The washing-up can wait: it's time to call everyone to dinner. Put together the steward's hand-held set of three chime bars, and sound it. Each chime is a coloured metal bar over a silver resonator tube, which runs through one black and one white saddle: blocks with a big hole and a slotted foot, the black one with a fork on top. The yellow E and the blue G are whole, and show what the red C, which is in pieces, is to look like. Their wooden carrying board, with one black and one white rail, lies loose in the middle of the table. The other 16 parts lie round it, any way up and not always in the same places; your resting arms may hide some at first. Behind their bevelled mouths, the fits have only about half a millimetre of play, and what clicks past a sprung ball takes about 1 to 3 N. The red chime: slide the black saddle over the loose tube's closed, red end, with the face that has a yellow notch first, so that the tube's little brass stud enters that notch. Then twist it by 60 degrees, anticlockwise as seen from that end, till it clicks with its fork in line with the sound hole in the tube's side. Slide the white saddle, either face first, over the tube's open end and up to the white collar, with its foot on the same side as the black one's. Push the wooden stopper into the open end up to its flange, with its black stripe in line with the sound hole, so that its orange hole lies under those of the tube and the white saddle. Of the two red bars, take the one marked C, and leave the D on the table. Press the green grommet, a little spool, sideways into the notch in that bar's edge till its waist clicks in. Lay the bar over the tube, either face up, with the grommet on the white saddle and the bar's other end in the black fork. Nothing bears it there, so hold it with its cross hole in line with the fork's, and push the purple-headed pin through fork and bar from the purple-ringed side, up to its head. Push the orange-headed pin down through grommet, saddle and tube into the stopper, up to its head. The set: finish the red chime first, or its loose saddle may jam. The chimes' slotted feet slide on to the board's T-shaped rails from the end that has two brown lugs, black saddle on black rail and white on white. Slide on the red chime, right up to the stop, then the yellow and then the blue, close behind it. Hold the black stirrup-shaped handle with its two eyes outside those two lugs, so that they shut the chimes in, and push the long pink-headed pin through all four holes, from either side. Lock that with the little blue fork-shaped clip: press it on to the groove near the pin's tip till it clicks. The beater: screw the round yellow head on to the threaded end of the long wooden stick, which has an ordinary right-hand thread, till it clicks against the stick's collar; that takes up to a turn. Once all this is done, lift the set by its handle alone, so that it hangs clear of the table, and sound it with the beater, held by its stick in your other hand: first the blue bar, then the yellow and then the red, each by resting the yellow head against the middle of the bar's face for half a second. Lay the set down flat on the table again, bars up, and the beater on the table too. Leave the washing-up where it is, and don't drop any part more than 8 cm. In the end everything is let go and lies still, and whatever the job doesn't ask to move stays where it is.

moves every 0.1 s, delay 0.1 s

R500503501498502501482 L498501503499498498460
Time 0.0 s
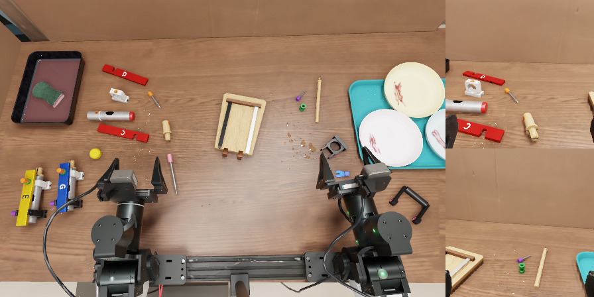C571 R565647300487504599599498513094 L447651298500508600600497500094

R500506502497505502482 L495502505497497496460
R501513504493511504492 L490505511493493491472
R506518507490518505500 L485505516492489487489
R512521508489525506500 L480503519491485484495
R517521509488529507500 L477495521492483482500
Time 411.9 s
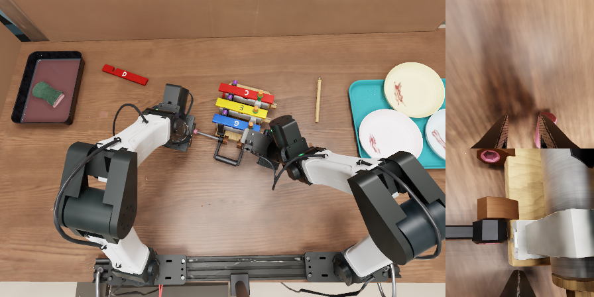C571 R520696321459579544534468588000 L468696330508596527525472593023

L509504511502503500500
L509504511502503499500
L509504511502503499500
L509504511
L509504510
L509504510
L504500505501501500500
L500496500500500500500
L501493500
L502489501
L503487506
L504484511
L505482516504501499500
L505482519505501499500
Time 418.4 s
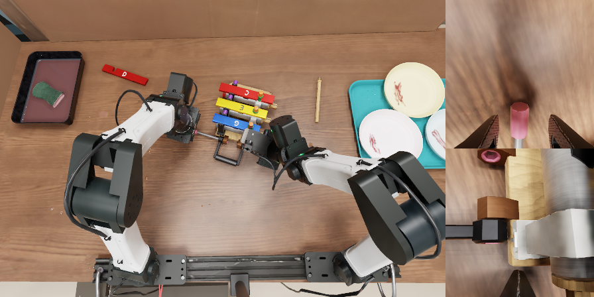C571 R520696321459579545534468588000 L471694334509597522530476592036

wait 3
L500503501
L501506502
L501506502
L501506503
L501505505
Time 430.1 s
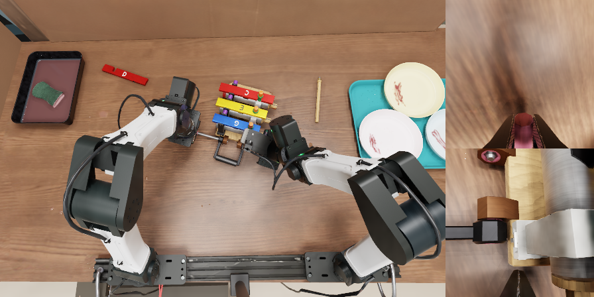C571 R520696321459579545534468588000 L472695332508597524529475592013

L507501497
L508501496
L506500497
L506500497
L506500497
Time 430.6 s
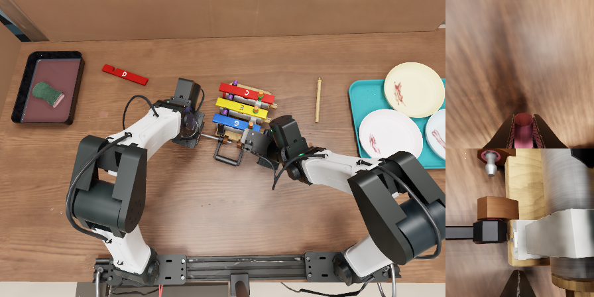C571 R520696321459579545534468588000 L475695331509597523529475592013

L505500498
L504500498
L504500497
L502500498
hold
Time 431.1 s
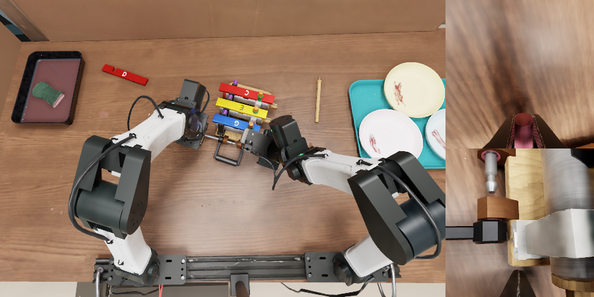C571 R520696321459579545534468588000 L478695331509597523529475592013

hold
L498499500
L498499500
L498499500
L498499500
L498499500
L498499500
L498499501
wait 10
L502500500
L504500499
L506500498
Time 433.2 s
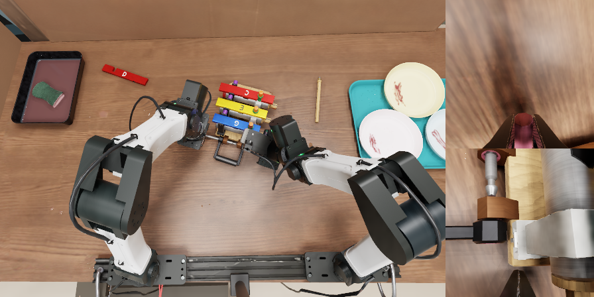C571 R520696321459579545534468588000 L478695330508597524529475592013

L508499497
L511500496
L514499495
L514500495498501497500
L515500495498501496500
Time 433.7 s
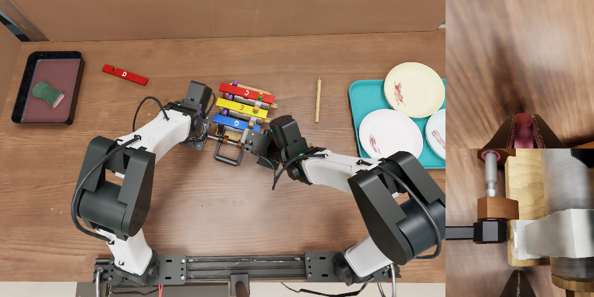C571 R520696321459579545534468588000 L479695330505597525529475592013

L515500496498501496500
L515500496498501496500
L517500495498502496500
L518500495498502496500
L519500495498502495500
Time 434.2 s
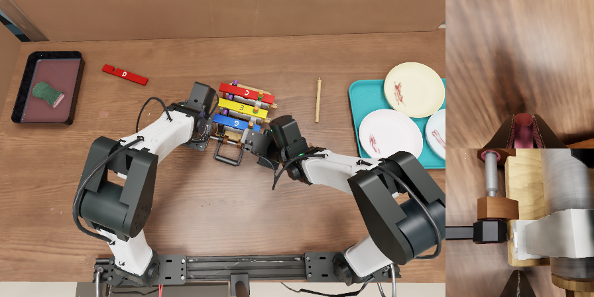C571 R520696321459579545534468588000 L480695330503597525529475593013

L521500494498502494500
L523500494497502494500
L523500493497503494500
L524500494497503493500
L524500494497502493500
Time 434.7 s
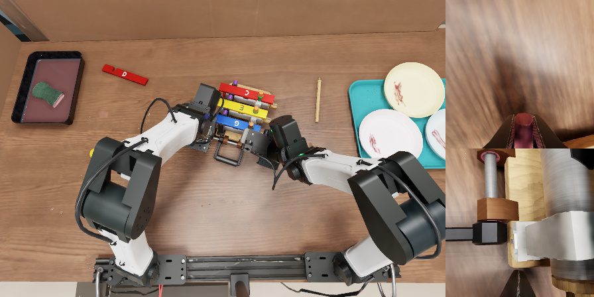C571 R520696321459579545534468588000 L482695329501597526529475592013

L522500495497502493500
L523500495497502493500
L523500495497503493500
L521500495497503493500
L519500496497503493500
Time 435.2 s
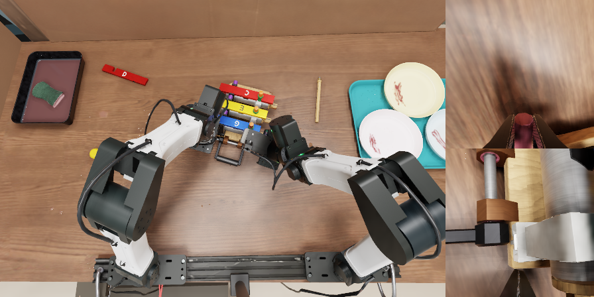C571 R520696321459579545534468588000 L484695328501597526528475593013

L518500496497503493500
L518500497497503493500
L517500497497503493500
L517500497497503494500
L514500498497502494500
L509500499498501496500
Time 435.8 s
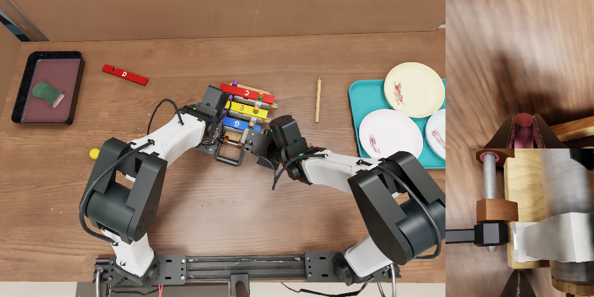C571 R520696321459579545534468588000 L487695327504597525529475592013

L504500501
hold
hold
hold
hold
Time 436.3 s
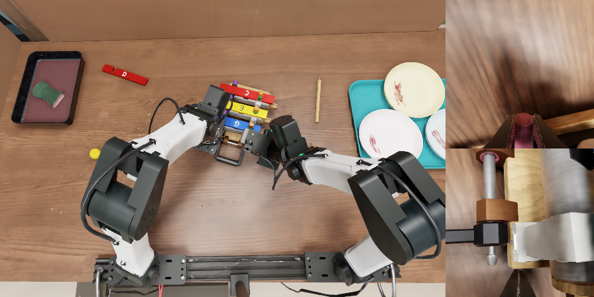C571 R520696321459579545534468588000 L488695327506597523529476593013

hold
L500501500500500500514
L500501500500500500507
hold
L500500504
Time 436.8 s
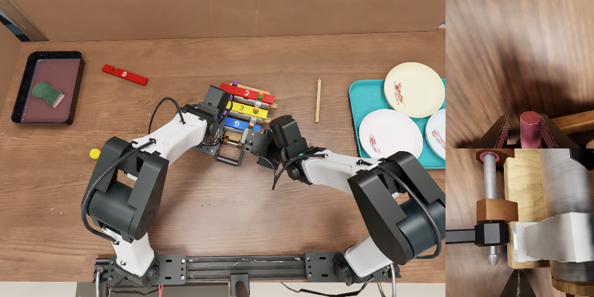C571 R520696321459579545534468588000 L489695326506598521530478593022

R503500499 L495494503
R506500498 L490488503
R511495494 L484475502
R516490491 L480463502
R519478486 L478459503503500501500
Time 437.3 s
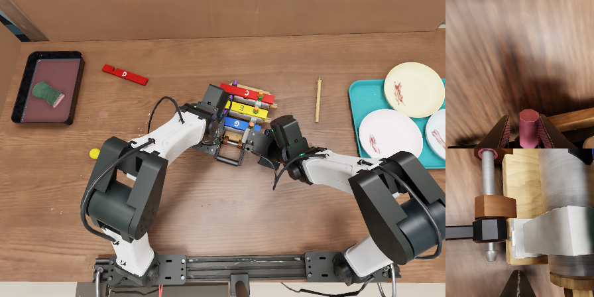C571 R522696321459580544534468588000 L489694325508598519530479593020

R518468484 L478461505505499502500
R520467484500497499540 L483472507505499503500
R522472485499497497540 L486480505504500504500
R530481485496496493530 L487485504504499504500
R534484488495494491509 L486486504504499504500
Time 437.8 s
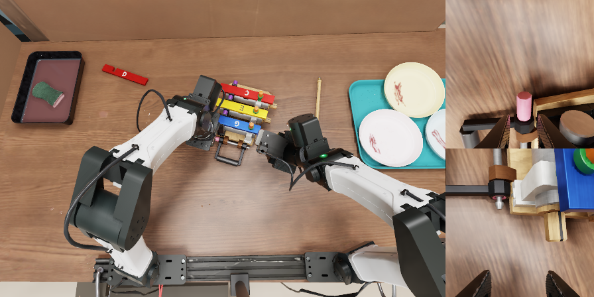C571 R531687314463584540533472590042 L486686325510598519530479593020

R537483493496493490500 L486486504504499504500
R536480498499492490500 L486486504504499504500
R533481499500492490500 L488488505505499503500
R535483498499491489500 L491492504504499503500
R538484498497492487500 L493498501501499503500
